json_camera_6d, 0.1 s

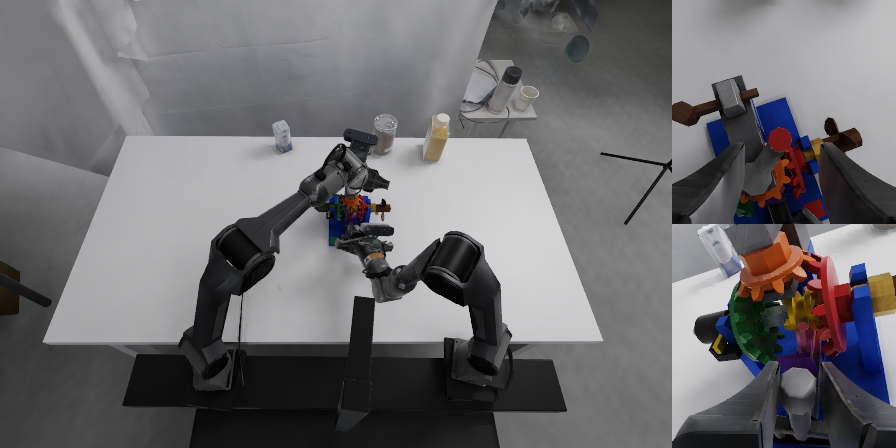R 56 11 999, -28 -60 75, 92 7 40, 23. L 62 -115 924, 19 -1 98, 93 31 -18, 40. Camera 927, 2 -52 -85
{"right": {"position": [0.056, 0.011, 0.999], "rotation": [0.289, -0.800, -0.525, 0.915, 0.070, 0.397], "gripper": 0.023}, "left": {"position": [0.062, -0.115, 0.924], "rotation": [0.306, -0.949, -0.074, 0.932, 0.314, -0.179], "gripper": 0.040}}

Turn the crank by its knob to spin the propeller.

{"right": {"position": [0.054, 0.010, 0.998], "rotation": [0.288, -0.800, -0.527, 0.914, 0.066, 0.400], "gripper": 0.023}, "left": {"position": [0.063, -0.114, 0.932], "rotation": [0.314, -0.947, -0.074, 0.929, 0.322, -0.182], "gripper": 0.034}}
